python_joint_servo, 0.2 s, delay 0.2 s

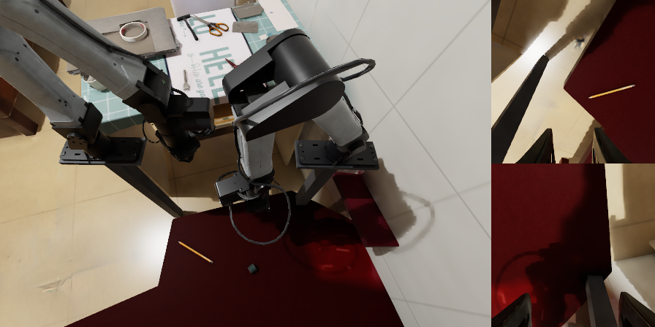R joints 112 128 35 0 0 16, -81 -107 266, 2 -5 -100, 100 9 1, 59. L joints -89 91 35 -34 0 -44, 6 97 399, 0 -1 -100, -70 -72 1, 28. Camera -284 -77 957, 43 1 -90, 2 -100 0
right.servo_j([1.951, 2.229, 0.614, -0.006, 0.002, 0.286])
right.gripper.move(0.059)
left.servo_j([-1.545, 1.584, 0.614, -0.595, -0.002, -0.773])
left.gripper.move(0.028)

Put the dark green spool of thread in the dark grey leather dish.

right.servo_j([2.165, 2.451, 0.766, 0.107, 0.005, 0.337])
right.gripper.move(0.057)
left.servo_j([-1.763, 1.828, 0.524, -0.219, -0.017, -0.747])
left.gripper.move(0.033)
